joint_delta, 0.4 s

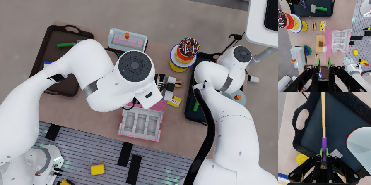R joints 41 19 -39 -112 17 132 51, 622 -373 58, 7 2 -100, -84 -54 -7, 16. L joints -51 3 1 -89 6 97 38, 407 -34 333, 11 0 -99, -99 -7 -11, 32. Camera 232 -73 1048, 21 5 -98, 22 -98 0

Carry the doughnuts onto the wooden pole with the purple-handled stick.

R492518511489520528484484 L493527496529500498494501
